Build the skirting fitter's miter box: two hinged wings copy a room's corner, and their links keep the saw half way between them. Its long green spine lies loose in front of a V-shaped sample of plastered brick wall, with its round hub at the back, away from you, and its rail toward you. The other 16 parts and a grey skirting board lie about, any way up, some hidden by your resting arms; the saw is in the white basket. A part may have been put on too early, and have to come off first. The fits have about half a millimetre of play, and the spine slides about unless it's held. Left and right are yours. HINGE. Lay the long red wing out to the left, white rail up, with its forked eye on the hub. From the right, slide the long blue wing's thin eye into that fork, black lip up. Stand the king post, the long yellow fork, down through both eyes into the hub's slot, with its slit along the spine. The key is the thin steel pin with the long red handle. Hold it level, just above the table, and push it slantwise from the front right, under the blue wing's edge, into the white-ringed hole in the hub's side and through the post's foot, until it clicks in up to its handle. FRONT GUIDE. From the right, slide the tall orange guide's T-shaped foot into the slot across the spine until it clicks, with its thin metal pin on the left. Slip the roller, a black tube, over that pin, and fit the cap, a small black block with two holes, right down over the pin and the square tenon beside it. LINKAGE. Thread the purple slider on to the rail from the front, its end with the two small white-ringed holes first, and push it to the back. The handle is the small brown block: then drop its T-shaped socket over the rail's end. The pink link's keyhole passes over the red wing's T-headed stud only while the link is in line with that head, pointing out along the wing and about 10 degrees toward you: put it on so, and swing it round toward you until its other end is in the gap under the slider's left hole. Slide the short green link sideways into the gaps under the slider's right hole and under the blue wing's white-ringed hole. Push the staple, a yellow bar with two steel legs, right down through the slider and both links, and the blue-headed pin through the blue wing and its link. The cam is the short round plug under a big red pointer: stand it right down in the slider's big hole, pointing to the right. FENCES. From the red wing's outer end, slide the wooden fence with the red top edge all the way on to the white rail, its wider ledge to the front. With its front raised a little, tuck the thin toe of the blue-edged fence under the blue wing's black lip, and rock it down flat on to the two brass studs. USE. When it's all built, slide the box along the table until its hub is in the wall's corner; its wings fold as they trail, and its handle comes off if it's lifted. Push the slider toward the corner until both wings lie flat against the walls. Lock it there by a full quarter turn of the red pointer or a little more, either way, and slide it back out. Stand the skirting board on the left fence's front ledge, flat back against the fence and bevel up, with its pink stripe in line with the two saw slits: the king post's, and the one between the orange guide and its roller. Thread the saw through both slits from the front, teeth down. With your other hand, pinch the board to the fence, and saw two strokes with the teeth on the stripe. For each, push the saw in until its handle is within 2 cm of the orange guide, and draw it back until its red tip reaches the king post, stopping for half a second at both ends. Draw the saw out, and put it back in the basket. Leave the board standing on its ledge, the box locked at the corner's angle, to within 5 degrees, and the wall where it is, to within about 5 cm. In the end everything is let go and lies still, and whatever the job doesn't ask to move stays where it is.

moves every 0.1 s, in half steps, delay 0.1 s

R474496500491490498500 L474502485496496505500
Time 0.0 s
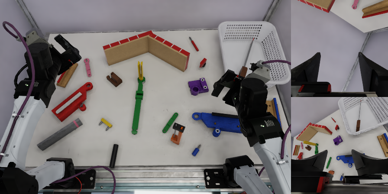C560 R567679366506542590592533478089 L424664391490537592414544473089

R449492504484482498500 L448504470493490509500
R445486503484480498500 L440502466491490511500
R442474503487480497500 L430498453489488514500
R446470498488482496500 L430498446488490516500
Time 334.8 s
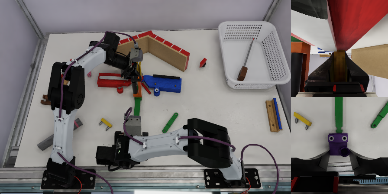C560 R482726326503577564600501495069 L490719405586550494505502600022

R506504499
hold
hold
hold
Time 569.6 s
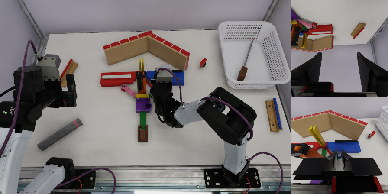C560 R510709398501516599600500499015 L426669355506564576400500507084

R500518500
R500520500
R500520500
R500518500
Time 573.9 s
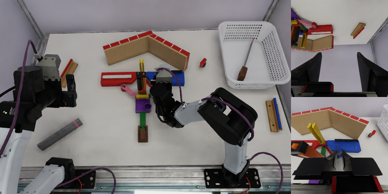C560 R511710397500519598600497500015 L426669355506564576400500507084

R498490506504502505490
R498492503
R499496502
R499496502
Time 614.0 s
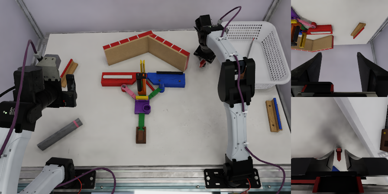C560 R563722429530588538578500437038 L426669355506564576400500507084

R500486500
R500486500
R499486502
R500488500
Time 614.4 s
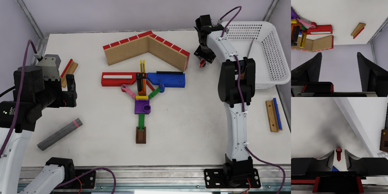C560 R564722429530587538578500438038 L426669355506564576400500507084

R500494500
hold
hold
R500502500498502499463
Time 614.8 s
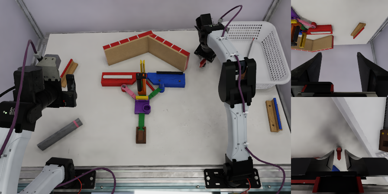C560 R564720429530587539578501438038 L426669355506564576400500507084

R500502500498502499463
R500502500498502499477
R500502500498500499488
R500502500498500499488
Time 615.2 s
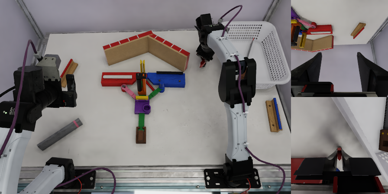C560 R564720429530587539578501438013 L426669355506564576400500507084

R500502500498500499488
hold
R499504502
R500508500
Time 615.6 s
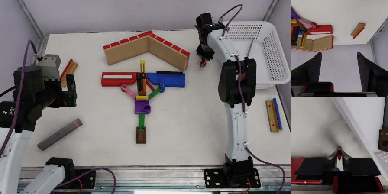C560 R564719429530587539578501438013 L426669355506564576400500507084

R500508500
R501510498
R501510498
R501510498
R501510498
R503510500
R503510500
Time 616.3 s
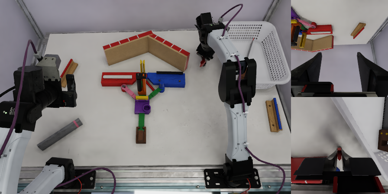C560 R564719429530587539578501438013 L426669355506564576400500507084

R502506501
hold
hold
hold
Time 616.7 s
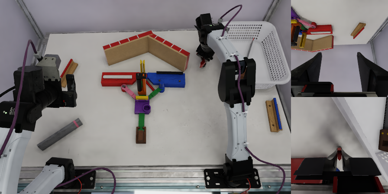C560 R564721429530587538578500438014 L426669355506564576400500507084

R499480502
R497460500
R488432499504494498490
R482414494507488501490
R468394483510478500490
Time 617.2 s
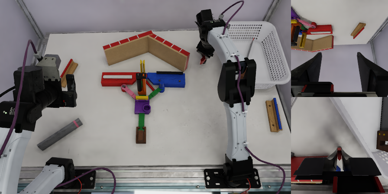C560 R563715431530587540578502438014 L426669355506564576400500507084

R453366476514470501490
R439328471523462503490
R447342480524470506490
R448336475527468508490
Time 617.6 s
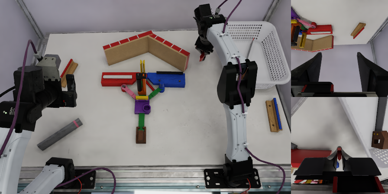C560 R559704429527585545585501447014 L426669355506564576400500507084

R444350464521462506490
R434358449518452503490
R419364435513442503490
R413368426512438501490
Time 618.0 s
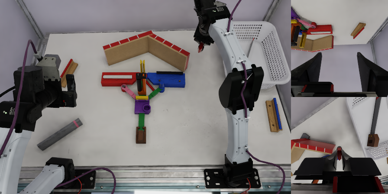C560 R553687426519581555592505461014 L426669355506564576400500507084

R418384424510436500490
R423404423506436499490
R427428421500436497490
R428442419498436496490
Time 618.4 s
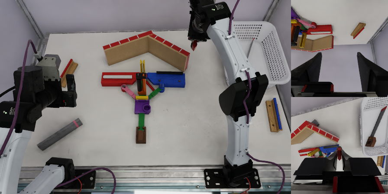C560 R543674418507579561599504484014 L426669355506564576400500507084

R428450419498434496490
R430450418498434496490
R434454416497434498490
R436462415495434496490
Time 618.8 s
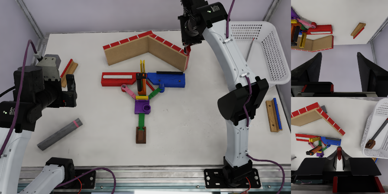C560 R534670409494581558599499511014 L426669355506564576400500507084

R438466417496434499490
R438466417496434499490
R439466415497434500490
R441468416497434500490
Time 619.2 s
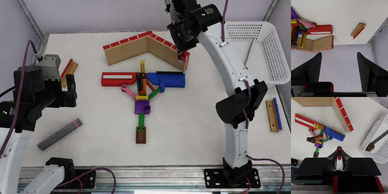C560 R525670399483586549591495541014 L426669355506564576400500507084

R441474416498434503490
R442478418498434503490
R441486419498434506490
R441496419496434505490
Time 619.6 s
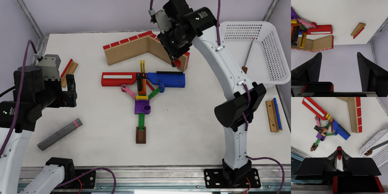C560 R518669391474587541578493562014 L426669355506564576400500507084

R439510422495434506490
R434514429495434506490
R429526435495434509490
R423532443497434513490
